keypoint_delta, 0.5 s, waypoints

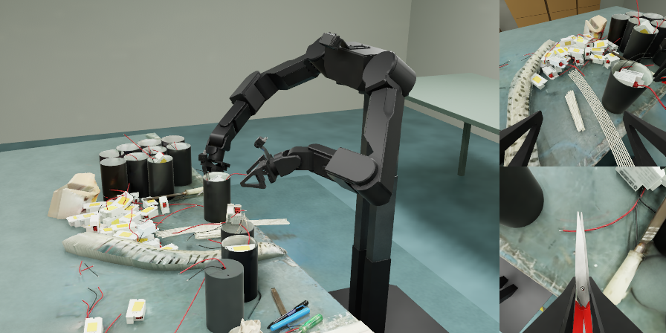R -149 806 2019, -22 90 -37, -88 -2 48, 15. L -8 665 1720, -88 44 16, 18 0 98, 98. Camera 866, 0 34 94, 100 0 0

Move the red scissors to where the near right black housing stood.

R506489512437497537478498539 L500500500501500505499500496
